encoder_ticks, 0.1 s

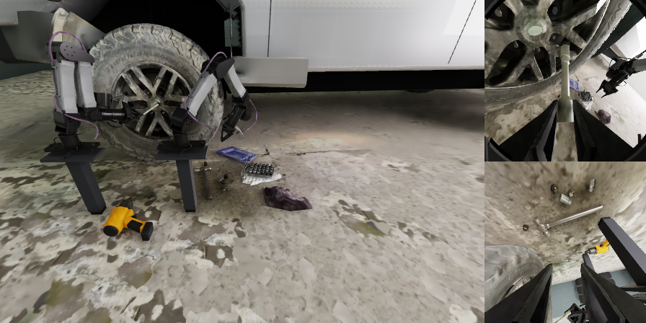R joints -40 140 85 -63 -16 48, 262 -393 263, -16 50 -85, -98 0 18, 39. L joints -27 107 5 85 16 -30, 274 38 395, 69 -67 -28, -46 -70 55, 22. Camera -878 -454 789, 86 -4 -51, -4 -100 0
1591,3636,3020,1327,1864,2594,39,1744,3268,2109,3011,2235,1709,22

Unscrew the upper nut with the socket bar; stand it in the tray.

1615,3600,2983,1280,1791,2645,39,1789,3305,2135,3004,2389,1801,0
